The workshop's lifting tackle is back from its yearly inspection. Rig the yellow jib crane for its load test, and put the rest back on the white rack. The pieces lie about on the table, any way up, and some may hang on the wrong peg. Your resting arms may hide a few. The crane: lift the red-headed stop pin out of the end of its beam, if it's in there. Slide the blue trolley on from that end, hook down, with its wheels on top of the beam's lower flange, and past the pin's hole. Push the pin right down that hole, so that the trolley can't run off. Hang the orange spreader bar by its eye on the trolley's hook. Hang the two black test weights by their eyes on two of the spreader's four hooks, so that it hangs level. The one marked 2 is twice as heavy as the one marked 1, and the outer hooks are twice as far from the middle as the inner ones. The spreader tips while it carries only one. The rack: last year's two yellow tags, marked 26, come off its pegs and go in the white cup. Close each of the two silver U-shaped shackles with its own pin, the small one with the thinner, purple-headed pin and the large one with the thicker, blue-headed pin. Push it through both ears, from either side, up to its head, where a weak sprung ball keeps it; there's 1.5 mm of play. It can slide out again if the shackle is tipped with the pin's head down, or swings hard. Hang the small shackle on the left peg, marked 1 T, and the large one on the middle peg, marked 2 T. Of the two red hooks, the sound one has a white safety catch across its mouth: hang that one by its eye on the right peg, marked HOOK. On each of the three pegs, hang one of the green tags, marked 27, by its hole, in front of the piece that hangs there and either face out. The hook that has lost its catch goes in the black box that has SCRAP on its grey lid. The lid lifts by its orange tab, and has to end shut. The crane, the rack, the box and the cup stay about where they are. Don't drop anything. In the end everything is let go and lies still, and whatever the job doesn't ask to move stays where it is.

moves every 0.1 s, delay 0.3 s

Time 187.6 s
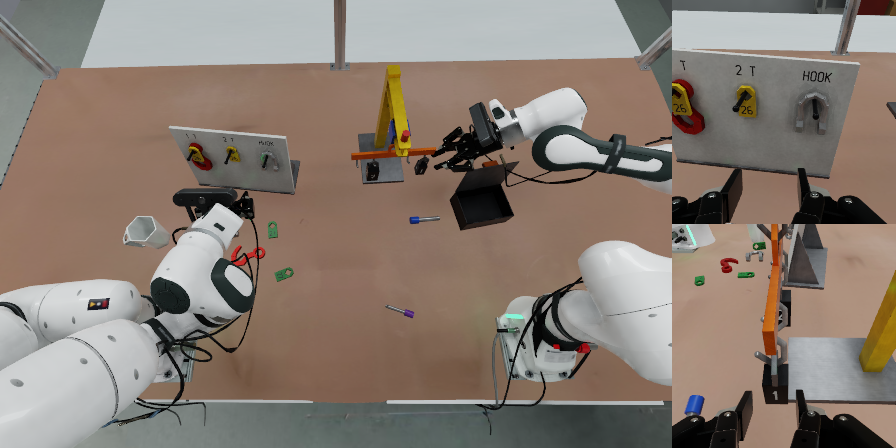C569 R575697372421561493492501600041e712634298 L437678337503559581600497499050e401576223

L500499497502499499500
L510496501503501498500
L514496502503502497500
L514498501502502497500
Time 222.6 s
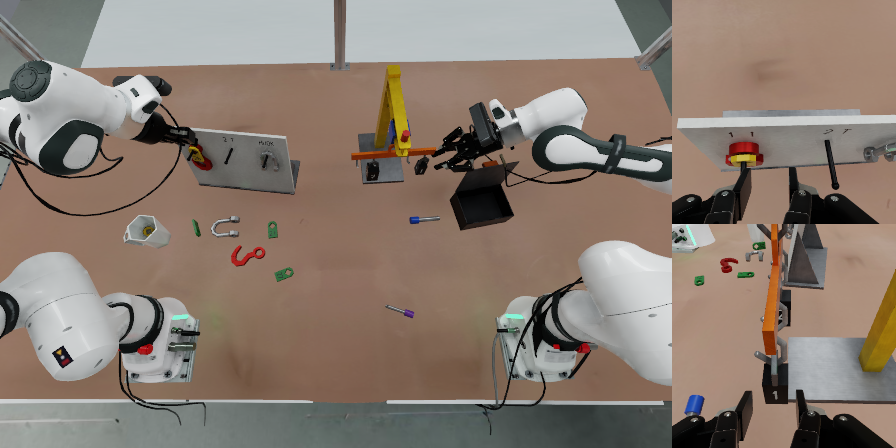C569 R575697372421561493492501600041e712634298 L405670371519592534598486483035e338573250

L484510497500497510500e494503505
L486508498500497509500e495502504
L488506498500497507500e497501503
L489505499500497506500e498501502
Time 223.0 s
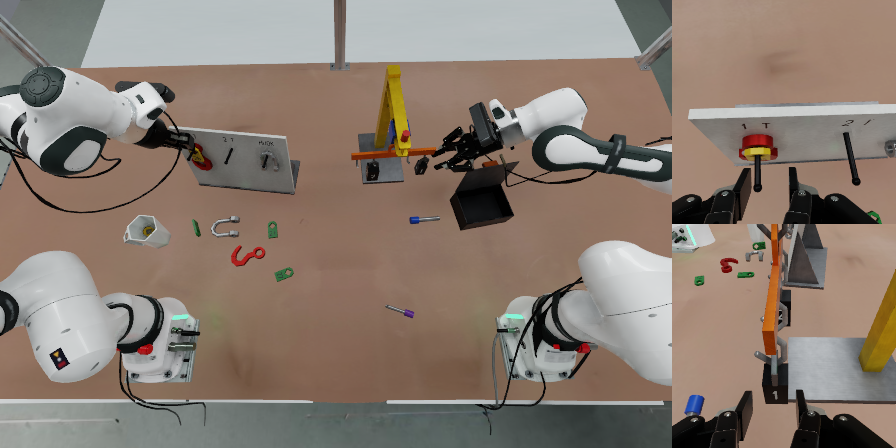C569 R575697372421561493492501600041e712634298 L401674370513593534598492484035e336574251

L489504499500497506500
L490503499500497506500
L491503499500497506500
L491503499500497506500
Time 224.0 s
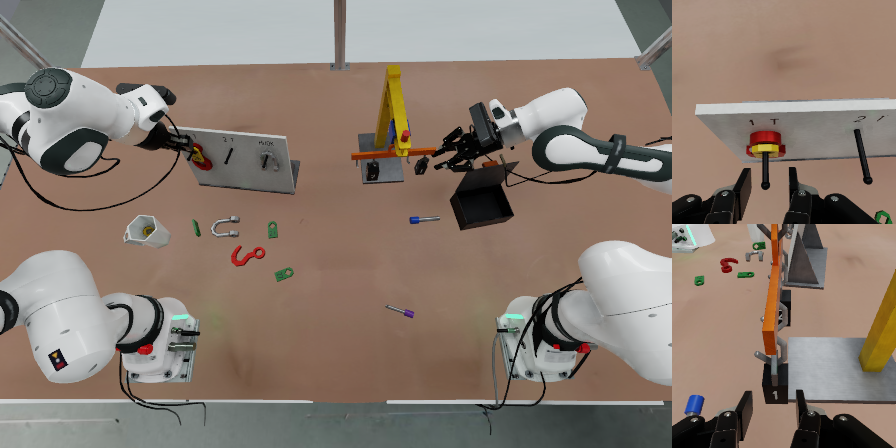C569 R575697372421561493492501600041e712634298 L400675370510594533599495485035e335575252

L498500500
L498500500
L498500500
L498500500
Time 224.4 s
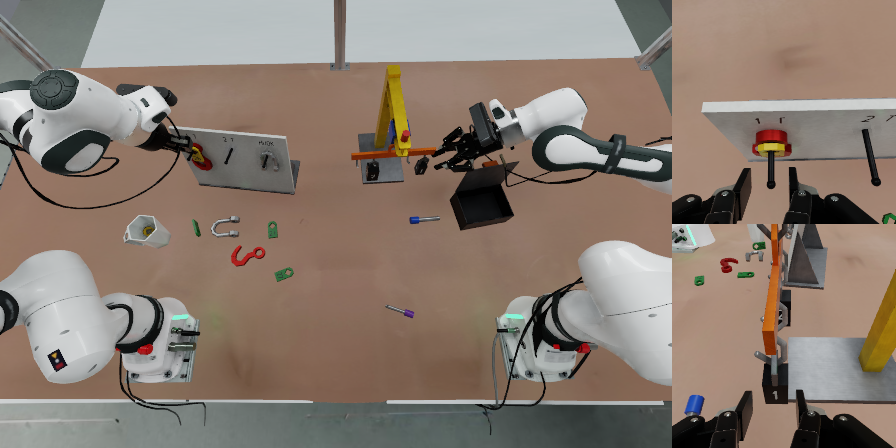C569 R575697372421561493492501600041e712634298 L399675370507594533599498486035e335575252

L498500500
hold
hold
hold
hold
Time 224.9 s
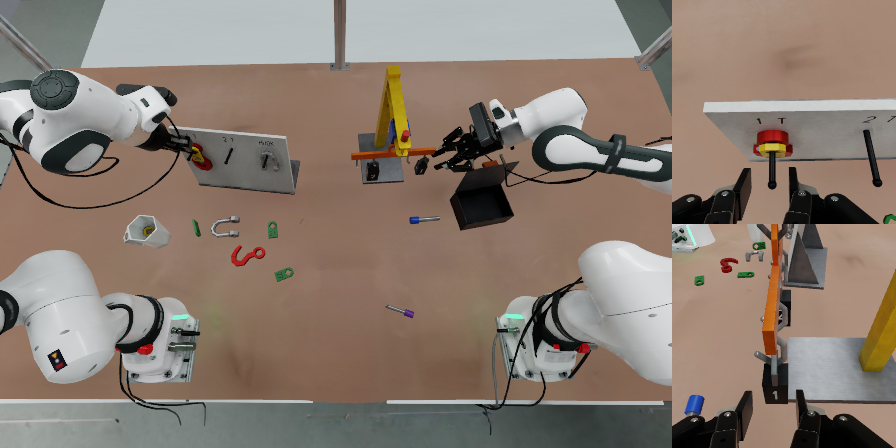C569 R575697372421561493492501600041e712634298 L399675370506594534599498487035e335575252

L500500499500500500523
L500500499500500500523
L500500499500500500523
L500500499500500500511
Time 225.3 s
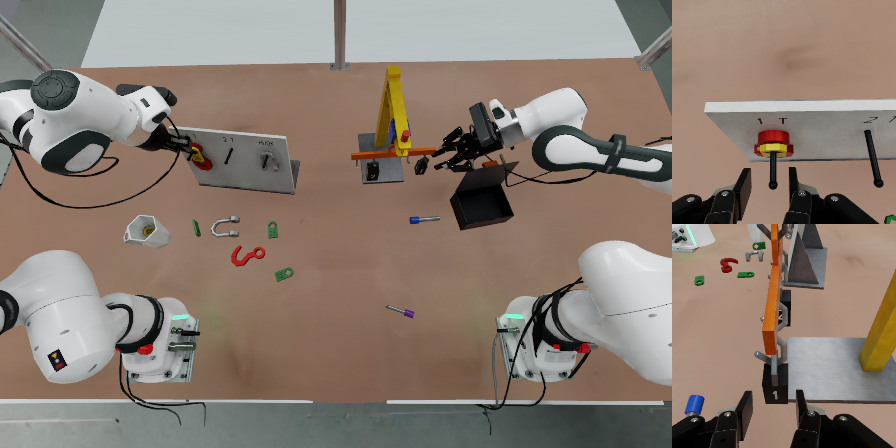C569 R575697372421561493492501600041e712634298 L398675370506594534599498487035e335575252

hold
hold
hold
hold
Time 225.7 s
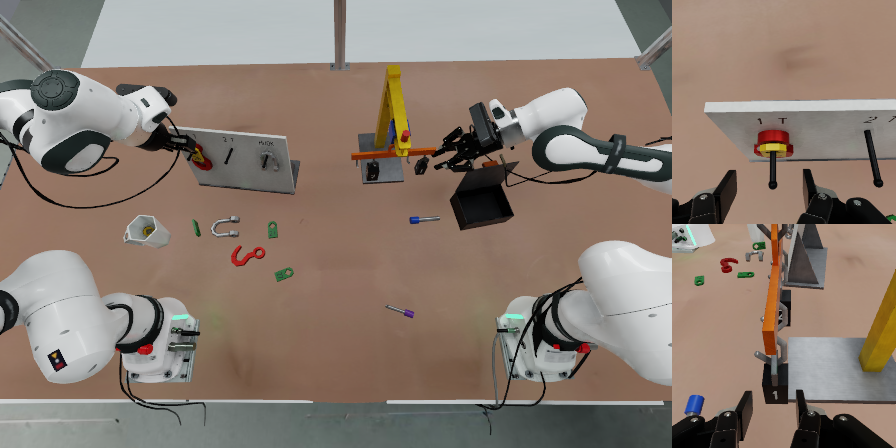C569 R575697372421561493492501600041e712634298 L398675370506594534599499487058e335574252

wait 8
L501507501501500500500
L502514504
L502520506502499501500
L502524510
L501526512502499502500
L500523512502499502500
L500521513
L500519512
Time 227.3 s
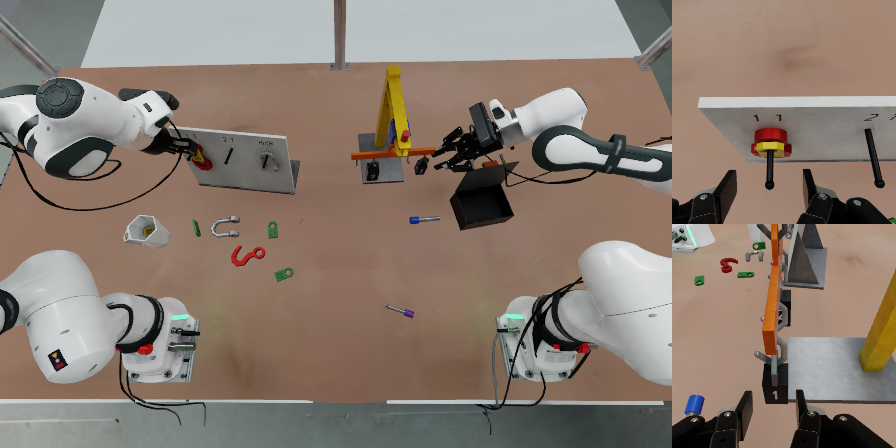C569 R575697372421561493492501600041e712634298 L399678369507593535599498487058e336574253

L499518512
L499516512
L499515511
L500515511
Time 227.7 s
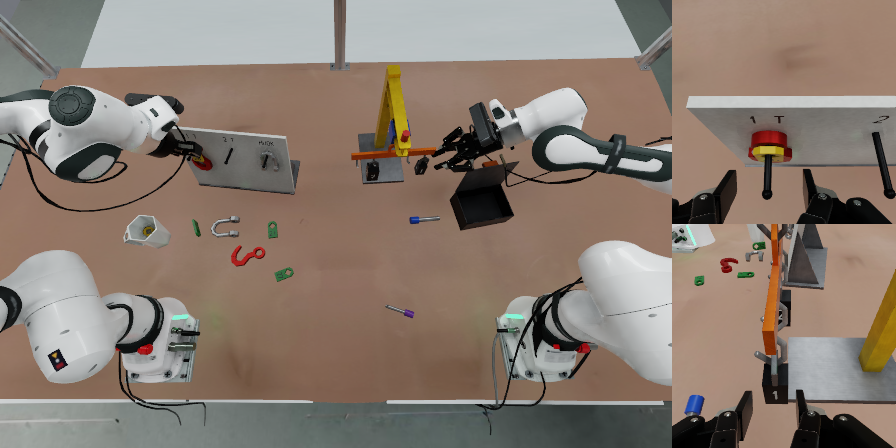C569 R575697372421561493492501600041e712634298 L399682371506593536599499488058e340571256

L501513511
L501512511
L501511510
L501509510
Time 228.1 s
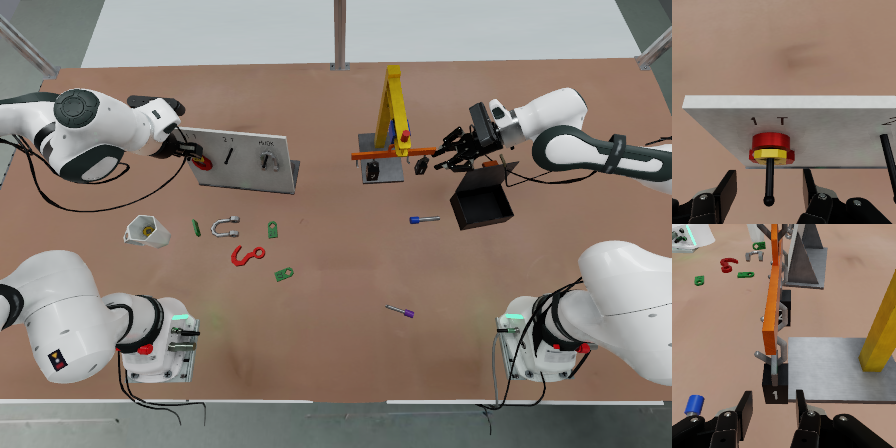C569 R575697372421561493492501600041e712634298 L399684372506593536599499488058e342570258

L501508510
L501507510
L501507510
L501507510
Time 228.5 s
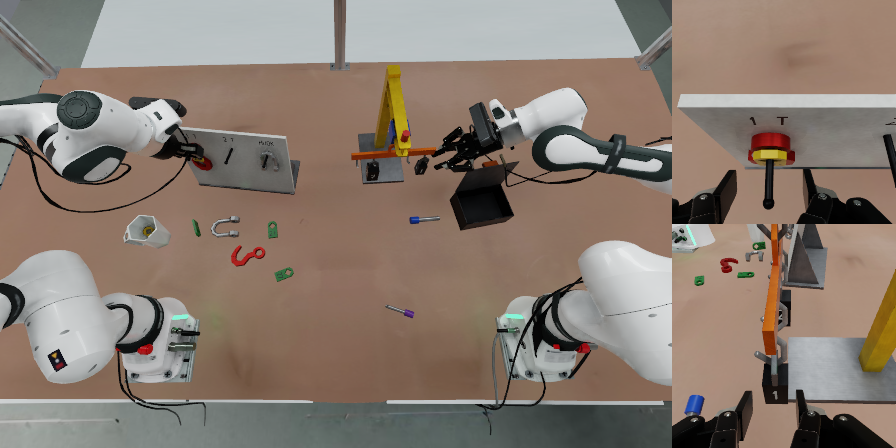C569 R575697372421561493492501600041e712634298 L399685372506593536599499488058e343570259

L501507510
L500506509
L499505508
L498502506
L498500505
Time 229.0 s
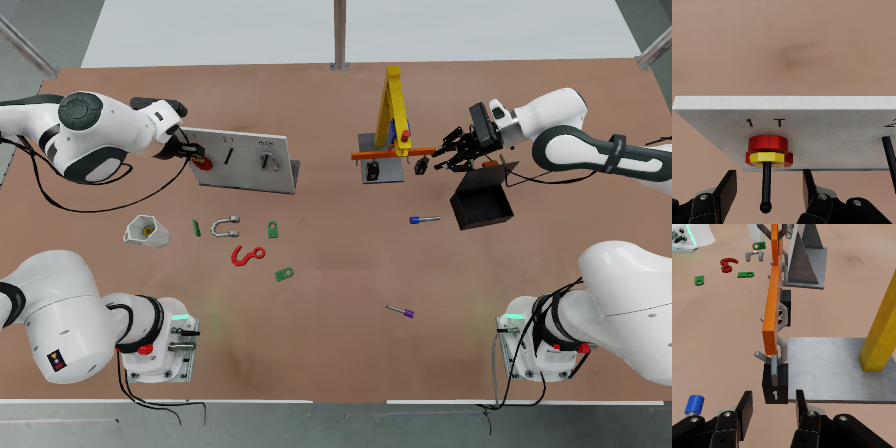C569 R575697372421561493492501600041e712634298 L400686372506593537599498488058e344570260

L498499503
L498499503
L499499502
L499499502
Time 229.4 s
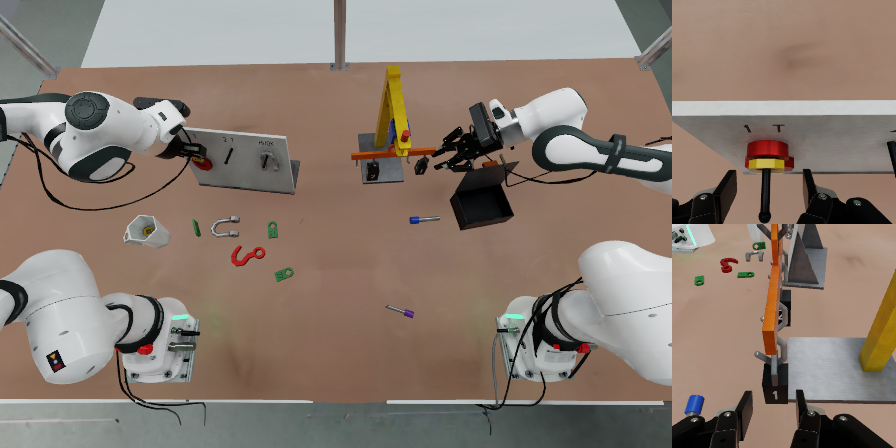C569 R575697372421561493492501600041e712634298 L400687373505593536599499488058e346569262

L499499502
L499499502
L499499502
L499499502
L499500502
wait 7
L500500500500500500460
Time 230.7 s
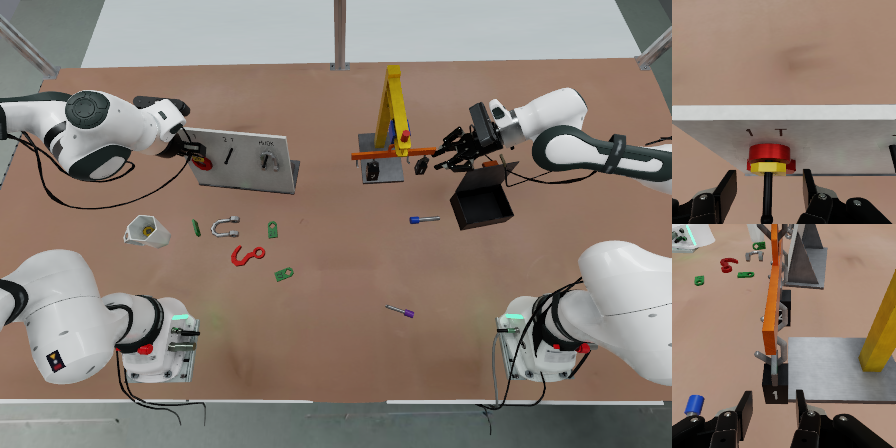C569 R575697372421561493492501600041e712634298 L399687374504593537599500488058e346568262

L500500500500500500460
L500498500500500500460
L500496500500500500460
L500495500500500500471
L500495500499500500471
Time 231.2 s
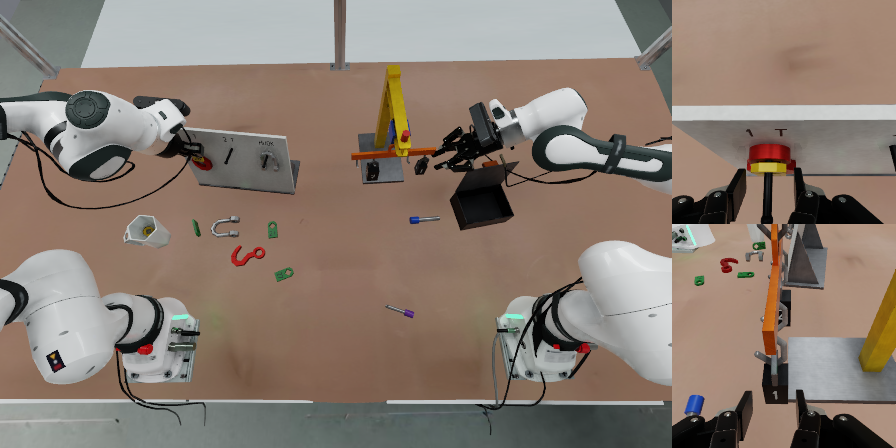C569 R575697372421561493492501600041e712634298 L399687374504593537599500488036e346568262

L500494495499501500471
L499494491
L498491482
L497490474
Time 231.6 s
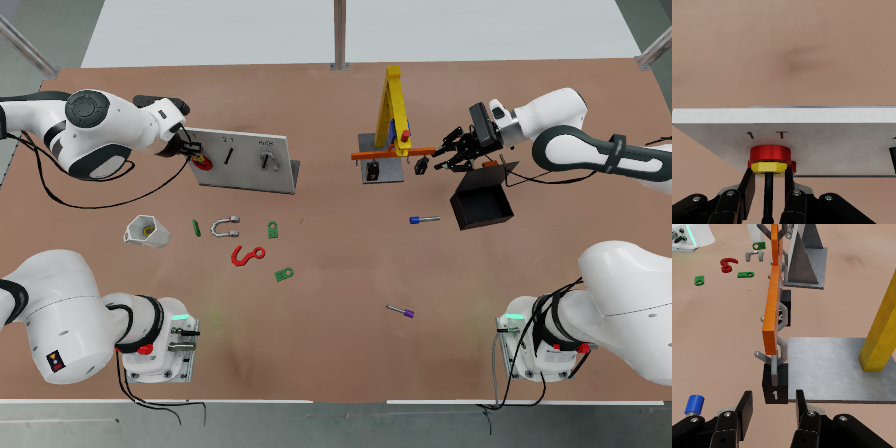C569 R575697372421561493492501600041e712634298 L399687375504593537599500488028e346568262

L497489473
L497489469
L496489469
L496489469
L497490471
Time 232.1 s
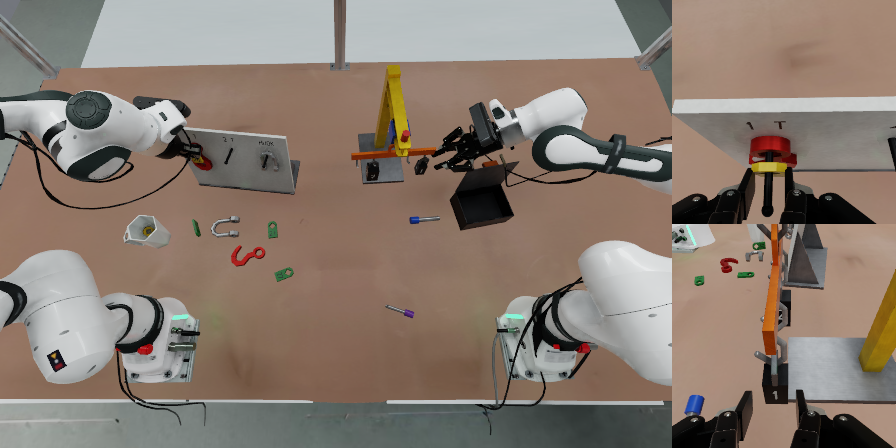C569 R575697372421561493492501600041e712634298 L399686372503593536599502488028e344569259

L498491475
L498492476e473519472
L497493477e474519473
L498493477
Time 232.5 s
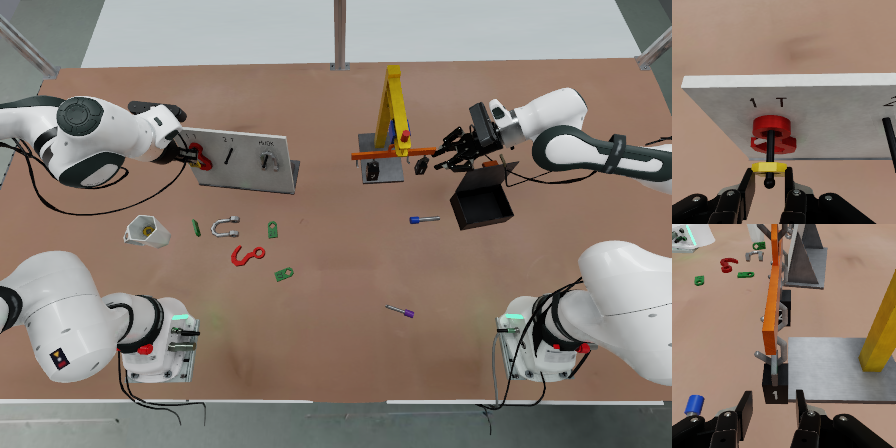C569 R575697372421561493492501600041e712634298 L398684367504593536599501488028e340571254

L498492477
L498493479
L498493482
L498494485
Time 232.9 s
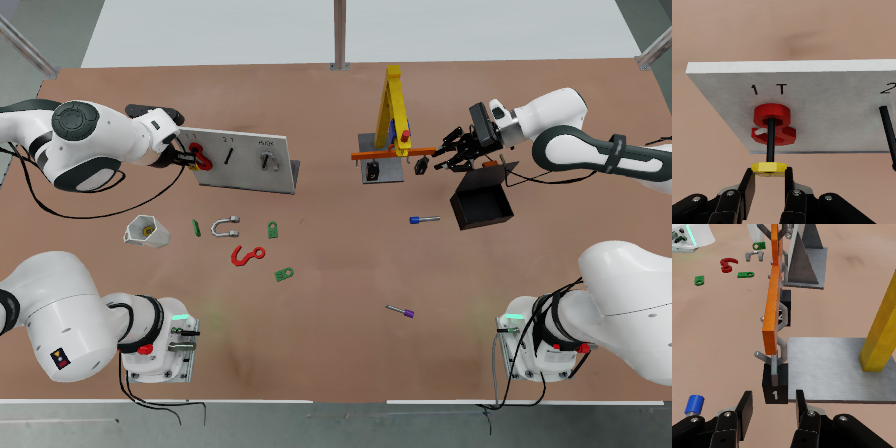C569 R575697372421561493492501600041e712634298 L398684365503593536599501488028e337573252

L498495486
L497495487
L497495487
L497495487
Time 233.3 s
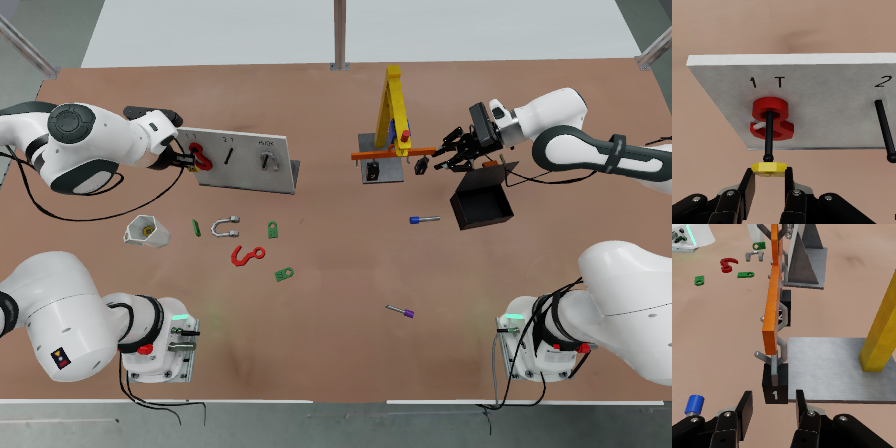C569 R575697372421561493492501600041e712634298 L398683363504593536599500488028e335575250

L497495487
L497495487
L499495489
L500494493
L501494496
L501495499
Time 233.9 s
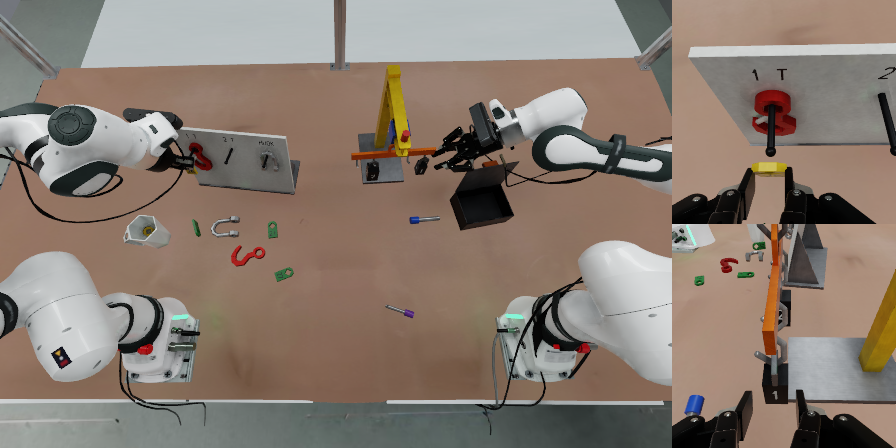C569 R575697372421561493492501600041e712634298 L397684361503594535599502488028e335575248

L502495501
L502496501
L502496501
L502496501
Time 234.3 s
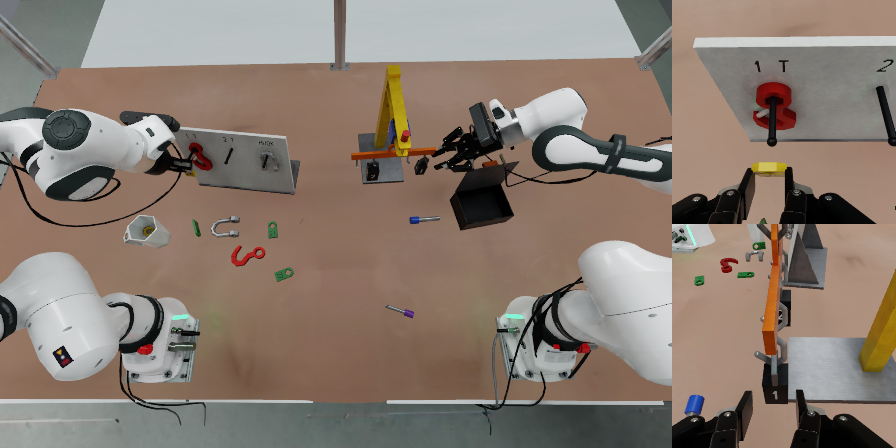C569 R575697372421561493492501600041e712634298 L397683359504593536599500488028e333577246

L502496502
L501496502
L501496502
L501496502
L501496502
L501496502
L492497495497499501490
L483498488493498502490
L474500479488498502490
L471500472485498500490
L470500467483498498490
L480499475487499497490
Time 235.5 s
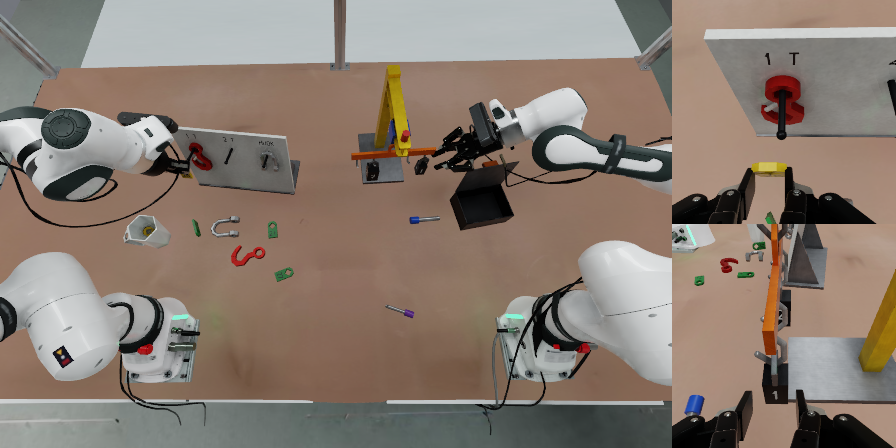C569 R575697372421561493492501600041e712634298 L394684357500595533599503490028e332578244

L482502474487499496490
L481505472486500496490e487515488
L477509467484499497490e489514489
L484506474487500496490
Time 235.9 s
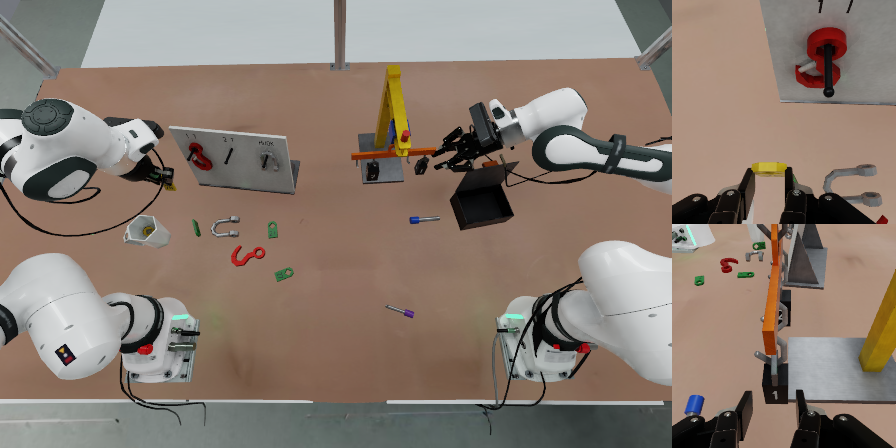C569 R575697372421561493492501600041e712634298 L383684349497598519600505492028e327583237

L484506474487499495490
L482507472485499495490
L479509470484499496490
L484507476487499496490
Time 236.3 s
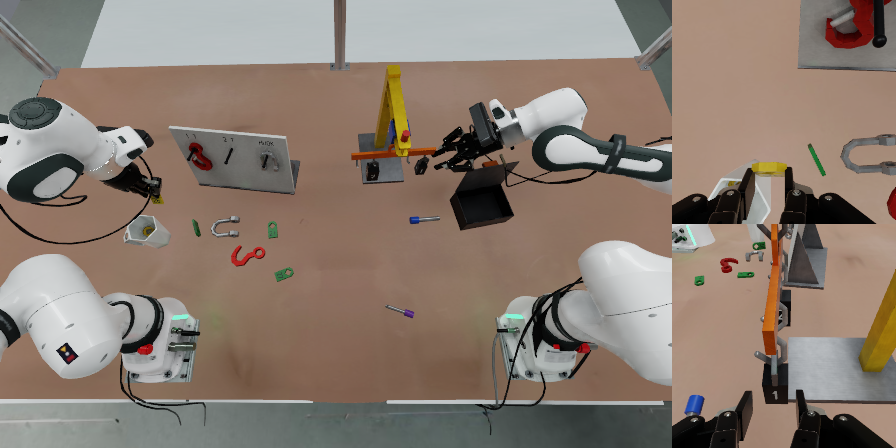C569 R575697372421561493492501600041e712634298 L375687340495600506600505493028e325587234

L487505480488499495490
L490504482489499495490
L490503484490499495490
L492503487491499496490e497501503
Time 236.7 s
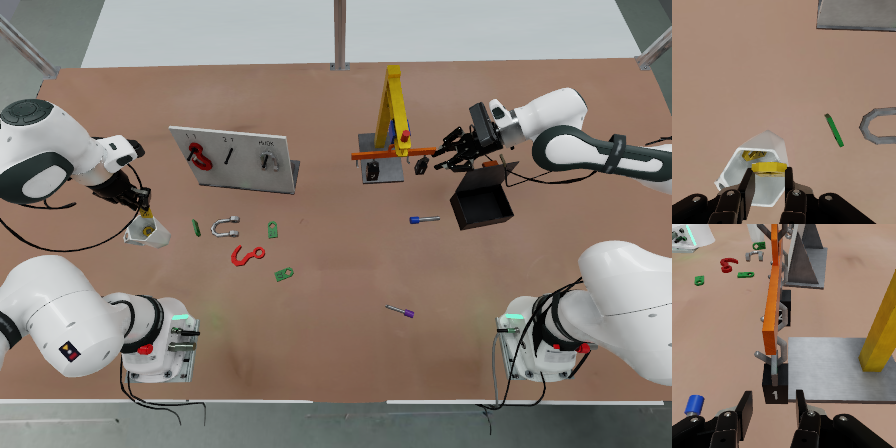C569 R575697372421561493492501600041e712634298 L367691332495600493600505493028e325588231

L496501491493499496490e496501504
L498500493494499496490
L499500495495500496490
L499499495495500496490
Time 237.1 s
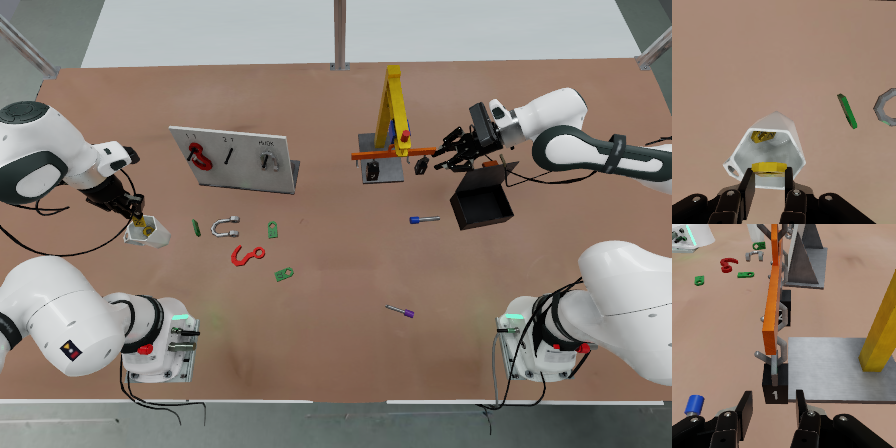C569 R575697372421561493492501600041e712634298 L363692327495599486600504494028e325589230

L499500495495500496490
L499499497495499496490
L499499497495499496490
L499499497495499496490
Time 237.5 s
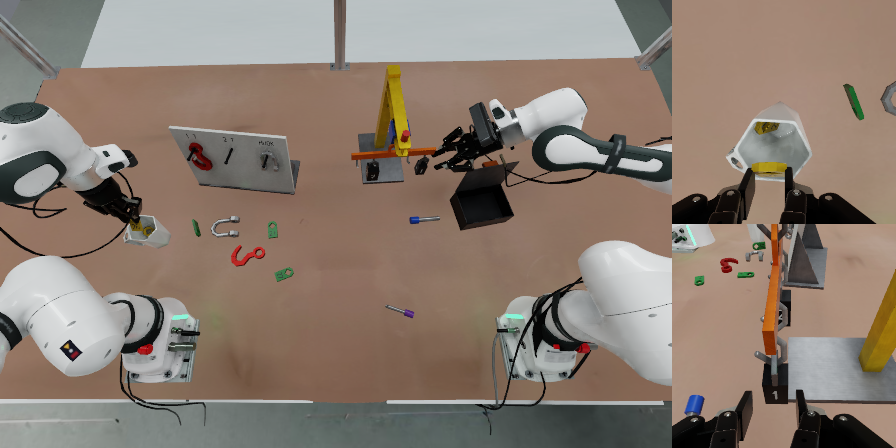C569 R575697372421561493492501600041e712634298 L361693325495598483600504494028e324589230

L500499498496500496490e497500506
L502499500497500496490e497500506
L503498501497500496490
L503497502498500497490
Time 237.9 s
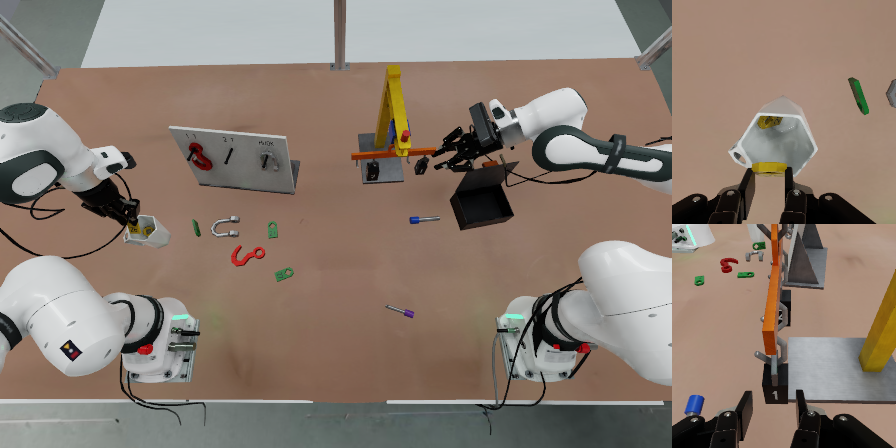C569 R575697372421561493492501600041e712634298 L360694323495598480600504495028e324590230

L503497502498500497490
L504497503498500497490
L504497503498500497490
L504497503498500497490
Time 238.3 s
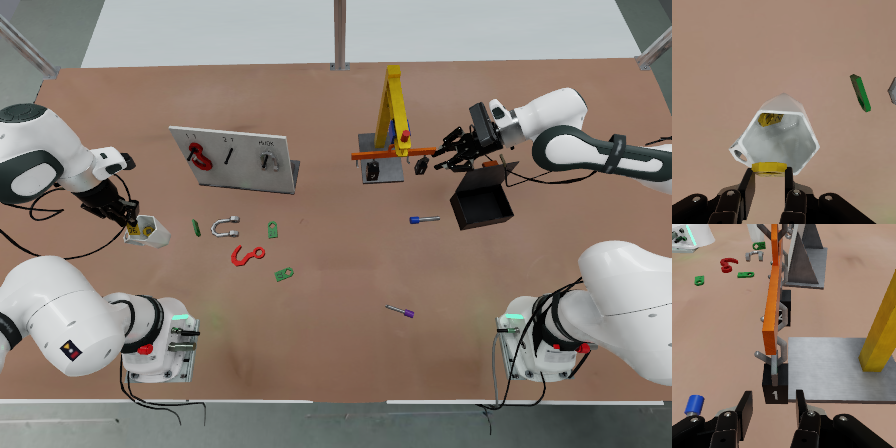C569 R575697372421561493492501600041e712634298 L360694323496598479600503495028e324590230

L504497503498500497490
L504497503498500497490
L504497502498500497490
L504498501498500497490
L503499501
L502500500
L502500500
L502500499
